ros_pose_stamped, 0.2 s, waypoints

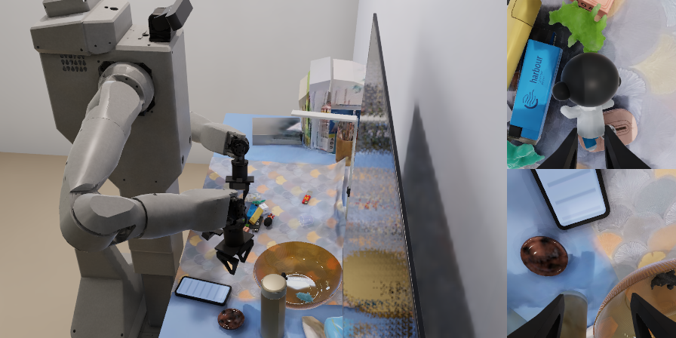R 340 -343 137, 7 -4 -100, 49 87 0, 55. L 298 89 33, 2 -31 -95, -100 -9 1, 21. Camera 497 -1544 1304, -7 82 -56, 100 9 0
right_pose: {position: {x: 0.3401, y: -0.3425, z: 0.1367}, orientation: {x: 0.250, y: 0.967, z: -0.010, w: 0.041}}
right_gripper: {position: 0.0546}
left_pose: {position: {x: 0.2983, y: 0.0889, z: 0.0333}, orientation: {x: 0.731, y: -0.664, z: 0.114, w: 0.112}}
left_gripper: {position: 0.0214}

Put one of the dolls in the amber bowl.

right_pose: {position: {x: 0.3392, y: -0.3431, z: 0.1368}, orientation: {x: 0.250, y: 0.967, z: -0.010, w: 0.041}}
right_gripper: {position: 0.0558}
left_pose: {position: {x: 0.3007, y: 0.0904, z: 0.0626}, orientation: {x: 0.731, y: -0.664, z: 0.120, w: 0.101}}
left_gripper: {position: 0.0000}
